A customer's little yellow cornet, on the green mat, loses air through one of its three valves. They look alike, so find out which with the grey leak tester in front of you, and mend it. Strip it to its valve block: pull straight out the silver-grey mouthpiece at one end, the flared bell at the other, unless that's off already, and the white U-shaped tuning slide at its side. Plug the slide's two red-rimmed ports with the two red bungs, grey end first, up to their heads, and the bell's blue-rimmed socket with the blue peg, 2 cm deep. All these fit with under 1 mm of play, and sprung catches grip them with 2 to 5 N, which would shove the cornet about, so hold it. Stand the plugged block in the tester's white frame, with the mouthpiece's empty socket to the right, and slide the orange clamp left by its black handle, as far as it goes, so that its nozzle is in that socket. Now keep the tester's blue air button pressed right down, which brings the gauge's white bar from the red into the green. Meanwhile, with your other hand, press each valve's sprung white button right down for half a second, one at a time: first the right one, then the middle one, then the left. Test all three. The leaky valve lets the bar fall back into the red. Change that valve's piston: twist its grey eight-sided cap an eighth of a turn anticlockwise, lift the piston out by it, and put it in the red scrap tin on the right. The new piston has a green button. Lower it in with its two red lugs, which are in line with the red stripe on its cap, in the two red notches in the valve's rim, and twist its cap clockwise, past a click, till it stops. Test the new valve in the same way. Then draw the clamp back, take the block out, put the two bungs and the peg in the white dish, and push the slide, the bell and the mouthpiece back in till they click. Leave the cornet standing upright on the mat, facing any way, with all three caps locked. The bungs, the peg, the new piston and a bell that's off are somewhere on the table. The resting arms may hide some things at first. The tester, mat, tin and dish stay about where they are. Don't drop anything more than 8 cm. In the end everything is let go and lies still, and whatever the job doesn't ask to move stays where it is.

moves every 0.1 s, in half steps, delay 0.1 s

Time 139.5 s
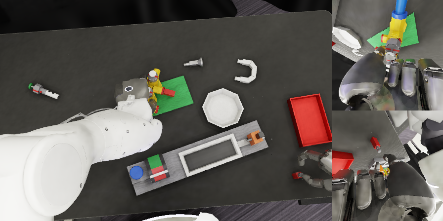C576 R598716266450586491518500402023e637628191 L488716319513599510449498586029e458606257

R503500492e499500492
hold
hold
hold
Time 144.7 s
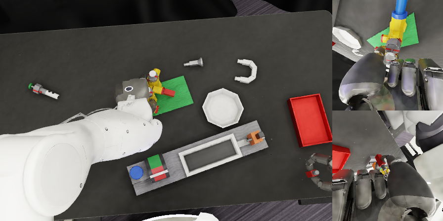C576 R600708265455588487522496403013e636627186 L488716319513599510449498586029e458606257

R545534538486494457490e510480565
R551538555485494446490e509482583
R552534573487492439490e501488598
R544530590494490433490e492496610
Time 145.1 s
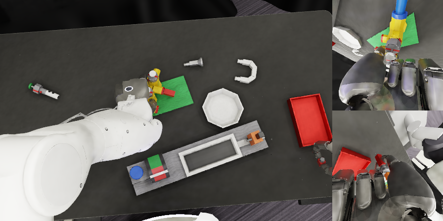C576 R612715278495597475521477405013e637625202 L488716319513599510449498586029e458606257

R527526605502490432490e482510615
R500520614508490434490e468526616
R473510624515490439490e456542613
R448510616521490446490e445556602
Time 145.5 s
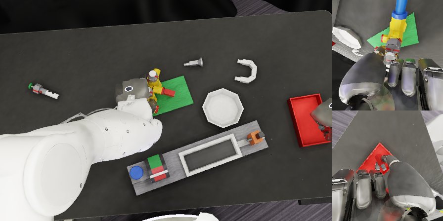C576 R614719303546587483513474404013e631629226 L488716319513599510449498586029e458606257

R427506604524492454490e438564587
R414500585525496462490e434568570
R410498562525500470490e433568552
R416500543522500478490e439564537
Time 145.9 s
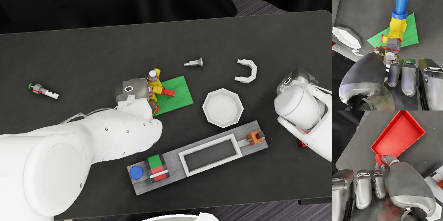C576 R598719323572570500510490401013e618642241 L488716319513599510449498586029e458606257

R429500526518500483490e448554524
R449500514511502489490e459540514
R469500505507502495490e475524508
R488502501e492508503
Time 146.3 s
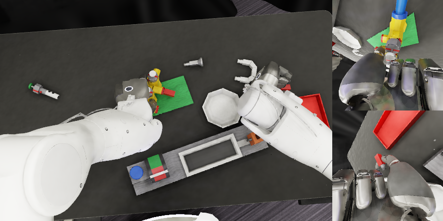C576 R588718327578563506509499400013e609651246 L488716319513599510449498586029e458606257

hold
hold
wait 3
R500522500e492510501
R500560500e478526500
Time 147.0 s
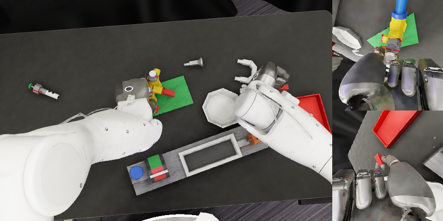C576 R587720327578562506508499400013e608653246 L488716319513599510449498586029e458606257

R498564498e476528500
R496530498e488514501
R498504500
R500500500
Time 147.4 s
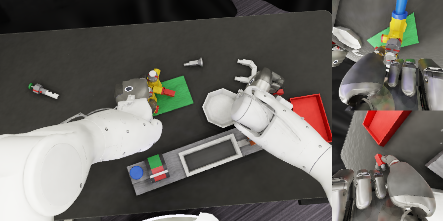C576 R587728327578562506508499400013e605656246 L488716319513599510449498586029e458606257

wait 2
R500508500e496504502
R498520500e490510501
R496522500e488512501
R496510500e494508499
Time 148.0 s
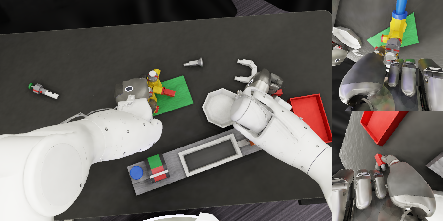C576 R586731327578562506508499400013e604657246 L488716319513599510449498586029e458606257

hold
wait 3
R500502500500500500515
R500500500500500500515
R500500500500500500509
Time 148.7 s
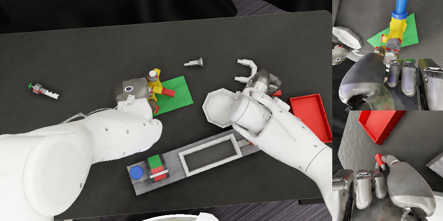C576 R586732327578562506508499400021e603657247 L488716319513599510449498586029e458606257

hold
hold
hold
R502480500
R502460500
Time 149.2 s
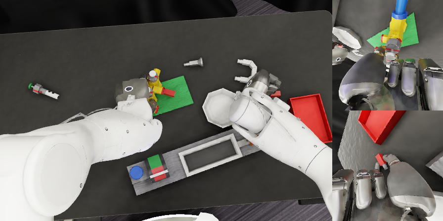C576 R586730327578562506509499400022e604656247 L488716319513599510449498586029e458606257

R502454500
R500456500e517462512
R500476500e509470513
R502492502
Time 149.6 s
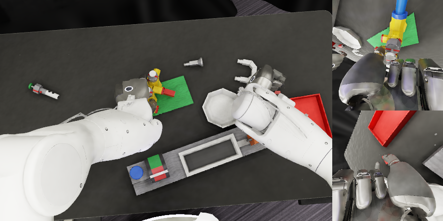C576 R586722327578562506508499400022e607651248 L488716319513599510449498586029e458606257

hold
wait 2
R500470500
R500440500
R502432500
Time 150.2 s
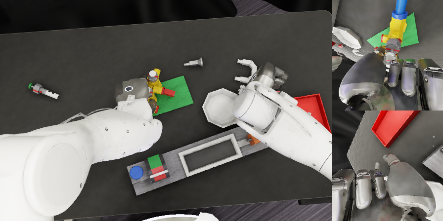C576 R586715327578562506509499400022e609648248 L488716319513599510449498586029e458606257

R502432500e517452510
R502462502e509464511
R502490502
hold
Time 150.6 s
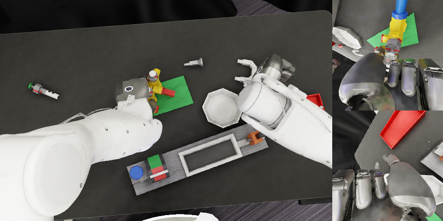C576 R586707327578562506508499400022e612642249 L488716319513599510449498586029e458606257

hold
R498508500497502506500e500504498
R492528497492504519500e503512492
R483550492485506537500e505520484
R477564490481506553500e508528479
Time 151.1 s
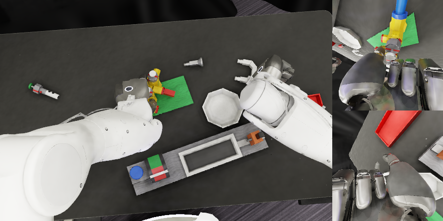C576 R584713326567574500506494400022e612645247 L488716319513599510449498586029e458606257

R473564492482506565500e511532471
R472554494484506569500e511534465
R478538498490506571500e511534463
R492520503498506570500e514530459
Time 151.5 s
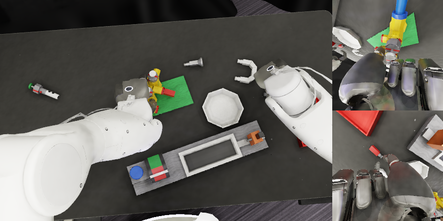C576 R578723325527596489507486401022e614651241 L488716319513599510449498586029e458606257

R509504507505504563500e514526459
R522494506510502551500e513522463
R530488503510502541500e511516467
R530486501509502529500e508512475
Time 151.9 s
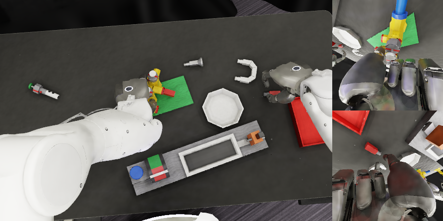C576 R582723327478597494509496401022e617656232 L488716319513599510449498586029e458606257

R518492500507500515500e505506484
R506498499e502502496
hold
hold
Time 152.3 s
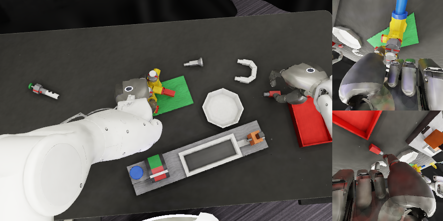C576 R584721327472596497509499400022e617658230 L488716319513599510449498586029e458606257

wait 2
R508522503500502500500e492510501
R520562502500506500500e477524506
R518568498500506500500e475526506
R506532497e488512503
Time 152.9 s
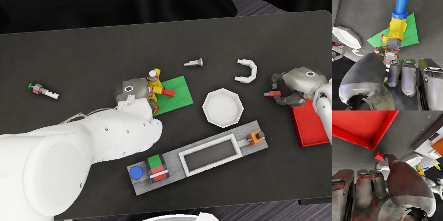C576 R588731327472596498506500400022e615660230 L488716319513599510449498586029e458606257

R500506500
hold
hold
hold
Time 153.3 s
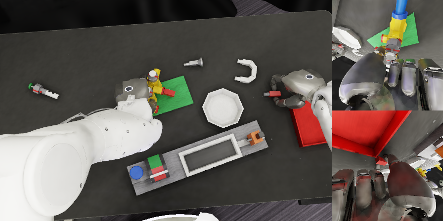C576 R588732327472596498506500400022e614661231 L488716319513599510449498586029e458606257

R498500500500500500476
R500500500500500500476
R500500500500500500490
R500500500500500500490
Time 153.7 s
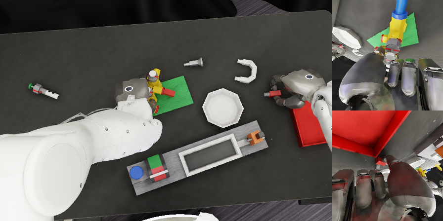C576 R588732327472596498506500400013e615661230 L488716319513599510449498586029e458606257

R500500500500500500491
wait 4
R500470500
R500440500
R504462500
R502494500
hold
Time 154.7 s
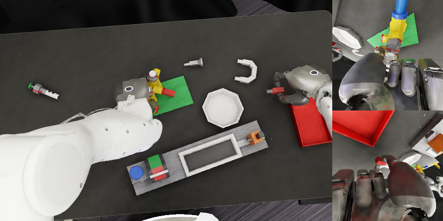C576 R587724327472596498506500400013e617659229 L488716319513599510449498586029e458606257

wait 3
R496494504e500498502
R481480514504500500490e501492506
R460464527510498501490e503484514
R443448533514498501490e504478518
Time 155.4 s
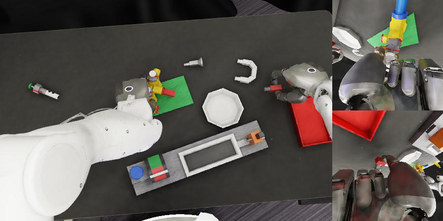C576 R582720330472596501507503400013e618657231 L488716319513599510449498586029e458606257

R429436532514498503490e504472522
R421432527512498503490e506464527
R418432519512500503490e506460527
R421436507508502505490e508456523
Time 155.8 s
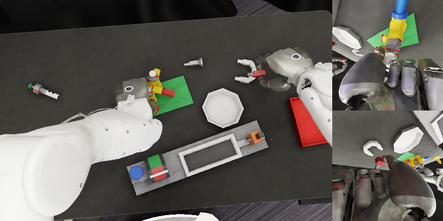C576 R565706336469595510507513401013e619649236 L488716319513599510449498586029e458606257

R428446492504504504490e508454521
R437456480502506502490e511452515
R450470470496508500490e511452513
R463480461492510499490e509454507
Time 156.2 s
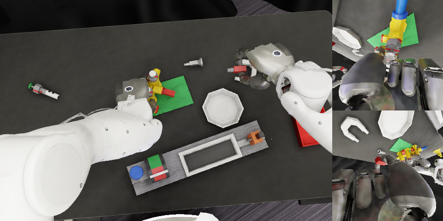C576 R550697331468594511502512401013e621640240 L488716319513599510449498586029e458606257

R476490456490512499490e510458503
R488498455488514499490e510462501
R496502457488512497490e508468499
R501504462490510497490e508476497
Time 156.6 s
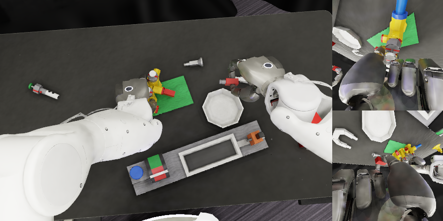C576 R547696321470595505493503400013e623632240 L488716319513599510449498586029e458606257

R503504470492508499490e506482497
R503502484496506500490e502490498
R500500496e500496500
hold
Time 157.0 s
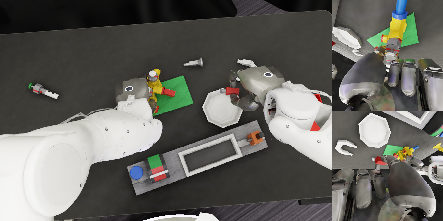C576 R548697317471596503489500401013e624628240 L488716319513599510449498586029e458606257

hold
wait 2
R488502497498498502490e495500506
R455512488495496508490e484500523
R416522479491494515490e466498541
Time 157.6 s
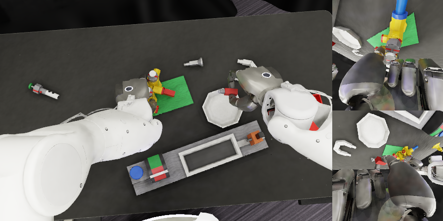C576 R543698316468595501490498401013e621628243 L488716319513599510449498586029e458606257

R389530466486494519490e449496558
R373536455484494519490e434492566
R374544447483496515490e417486571
R386550446483500509490e404478570
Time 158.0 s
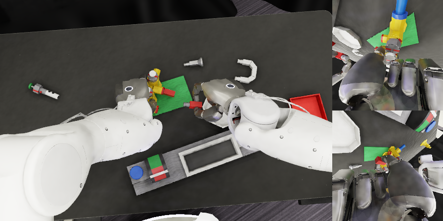C576 R517707306455589488494484401013e607626255 L488716319513599510449498586029e458606257

R410554452488504501490e392470563
R435554462493508493490e385464552
R464552481501512488490e384460540
R490544501509514485490e385460526
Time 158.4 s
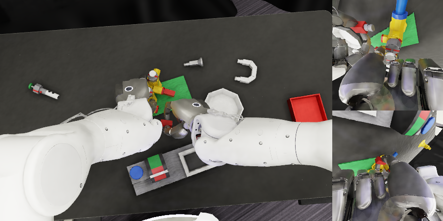C576 R502719298457589486486479403013e584619267 L488716319513599510449498586029e458606257

R508530519516514481491e394460515
R517516532520512482491e405466504
R519504536519510486491e422472497
R515496533517508489491e442480495
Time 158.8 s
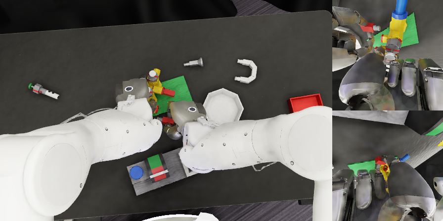C576 R506723304469595503474494404013e564612269 L488716319513599510449498586029e458606257

R510496521511504493491e466488495
R503498508e488496499
hold
hold
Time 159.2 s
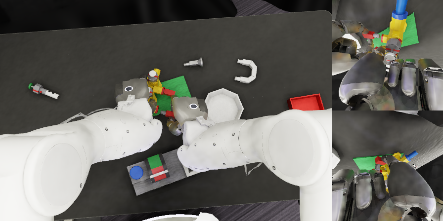C576 R507723307472596508472499404013e558610269 L488716319513599510449498586029e458606257

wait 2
R498498502500502500491
R496496502
R494496503500504500491
R494498503
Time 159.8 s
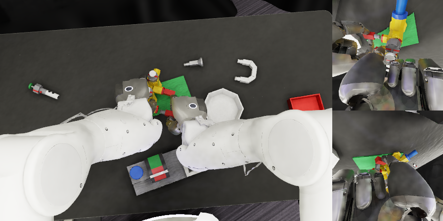C576 R507722308472596508470500404013e558610269 L488716319513599510449498586029e458606257

R496498502
R494500501
R492500503e482498496
R494500501e480496496
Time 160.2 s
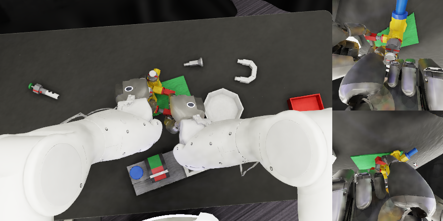C576 R505722308472596508470499405013e557610269 L488716319513599510449498586029e458606257

R494500501
R494500501
R494500501
R492500501
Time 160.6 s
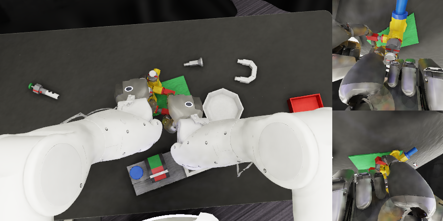C576 R504722309472596508470500405013e554609268 L488716319513599510448498586029e458606257

R492500501
R494500501
R494500501
R492500501
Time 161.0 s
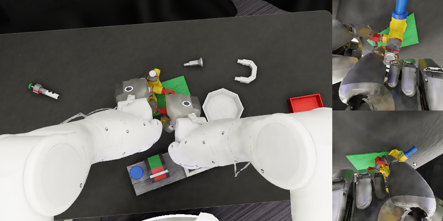C576 R503722309472596508470500405013e553610268 L488716319513599510448498586029e458606257

R492500501
R492500501
R492500501
R494500501
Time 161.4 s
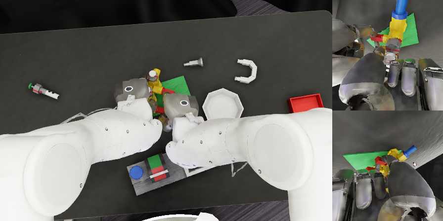C576 R501722310472596508470500405013e553610268 L488716319513599510448498586029e458606257

R492500501
R490500503
R490500501 L504500498
R500500500 L506500499
